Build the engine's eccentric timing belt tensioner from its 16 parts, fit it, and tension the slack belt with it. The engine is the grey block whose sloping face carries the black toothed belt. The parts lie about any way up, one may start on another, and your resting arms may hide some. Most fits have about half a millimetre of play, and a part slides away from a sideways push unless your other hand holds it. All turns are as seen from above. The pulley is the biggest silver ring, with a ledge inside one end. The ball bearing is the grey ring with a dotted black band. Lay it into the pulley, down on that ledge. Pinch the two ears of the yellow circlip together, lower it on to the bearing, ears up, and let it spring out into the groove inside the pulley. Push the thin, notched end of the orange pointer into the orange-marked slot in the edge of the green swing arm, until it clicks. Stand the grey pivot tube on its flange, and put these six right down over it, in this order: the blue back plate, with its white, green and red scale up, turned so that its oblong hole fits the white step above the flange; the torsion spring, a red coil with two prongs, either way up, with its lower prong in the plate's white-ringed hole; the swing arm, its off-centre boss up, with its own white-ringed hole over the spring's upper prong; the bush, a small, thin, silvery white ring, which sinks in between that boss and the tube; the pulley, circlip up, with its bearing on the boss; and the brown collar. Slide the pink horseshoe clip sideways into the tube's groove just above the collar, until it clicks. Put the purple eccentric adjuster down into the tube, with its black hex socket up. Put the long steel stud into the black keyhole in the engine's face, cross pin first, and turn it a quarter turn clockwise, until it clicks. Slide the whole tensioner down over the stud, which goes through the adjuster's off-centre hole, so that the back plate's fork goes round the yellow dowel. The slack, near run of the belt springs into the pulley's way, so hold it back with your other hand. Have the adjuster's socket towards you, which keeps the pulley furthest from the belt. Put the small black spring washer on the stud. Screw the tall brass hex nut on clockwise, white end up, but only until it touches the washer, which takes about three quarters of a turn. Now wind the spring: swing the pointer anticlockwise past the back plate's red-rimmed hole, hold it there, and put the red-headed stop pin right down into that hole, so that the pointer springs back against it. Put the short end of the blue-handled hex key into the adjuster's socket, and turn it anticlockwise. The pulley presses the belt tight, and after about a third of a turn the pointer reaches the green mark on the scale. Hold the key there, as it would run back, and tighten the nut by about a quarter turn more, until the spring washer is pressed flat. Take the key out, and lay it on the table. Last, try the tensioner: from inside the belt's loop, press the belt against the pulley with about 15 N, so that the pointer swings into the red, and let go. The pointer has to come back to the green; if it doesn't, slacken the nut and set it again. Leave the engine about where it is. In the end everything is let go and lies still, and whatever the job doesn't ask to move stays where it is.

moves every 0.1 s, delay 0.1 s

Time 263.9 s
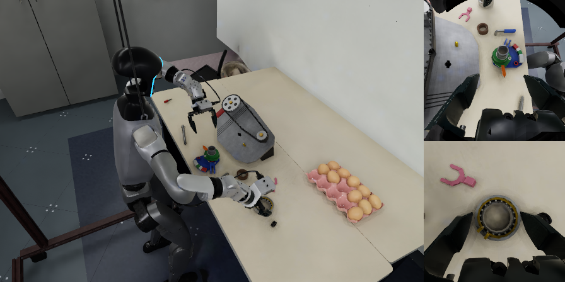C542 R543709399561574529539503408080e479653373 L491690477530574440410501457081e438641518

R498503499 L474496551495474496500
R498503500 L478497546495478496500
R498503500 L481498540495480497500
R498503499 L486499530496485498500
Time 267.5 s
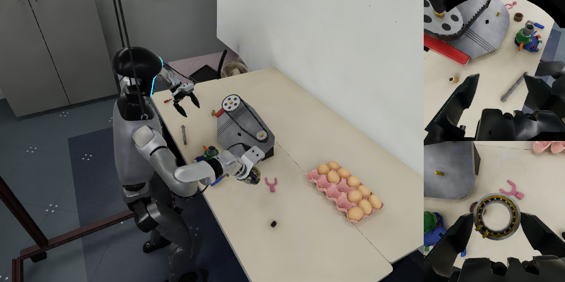C542 R528692426540574554569515429072e481646374 L478689504558568455438500421081e413634516

R452477555505470499490
R451477551504469495490
R448485545503469493490
R448492539502469491490
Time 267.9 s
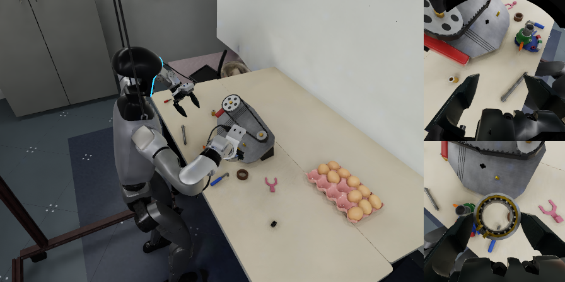C542 R514685442521570568588516455072e484649376 L478689504558568455438500421081e413634516

R457505527501474489490
R466513520501478488490
R480516514501486491490
R489514512501492494490
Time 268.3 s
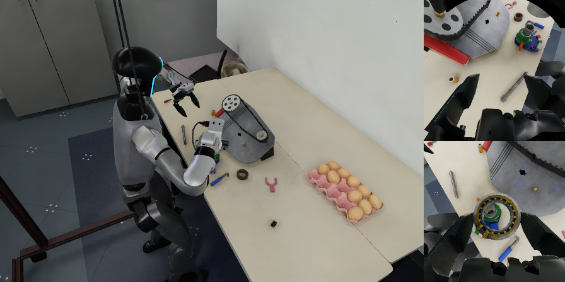C542 R499687452508568573599506484072e486653379 L478689504558568455438500421081e413634516

R496508507501497498490
R497504503
R499501502
R499500502
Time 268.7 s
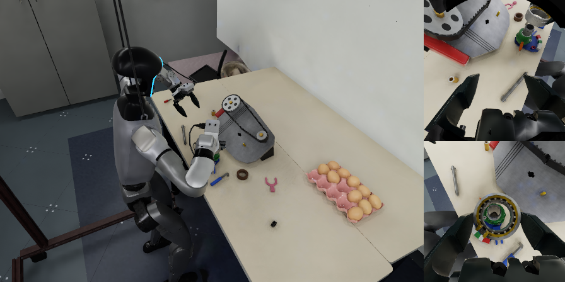C542 R497690454507567574599503488072e486656380 L478689504558568455438500421081e413634516

R499500502
R499500502
R499500502
R498499502
R498499502
R498499502
R498499502
R498499502
R498499502
R499500502
R499500502
R499499502
R499500502
R500503507
R501505513
R502510510
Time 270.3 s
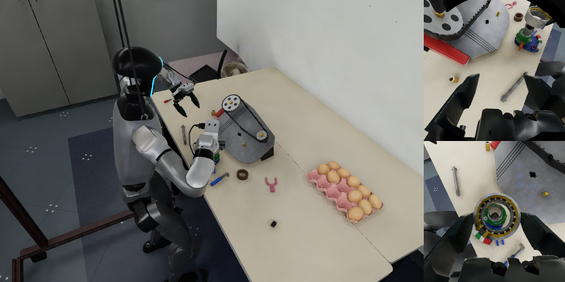C542 R497690455506567574599503489072e486657380 L478689504558568455438500421081e413634516

R503515504
R502517501
R500516502
R500511502
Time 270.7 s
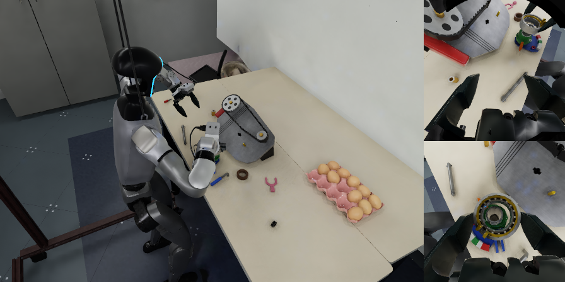C542 R498695456506567574599503489072e487660382 L478689504558568455438500421081e413634516

R500507502
R499504502
R498504501
R498503502
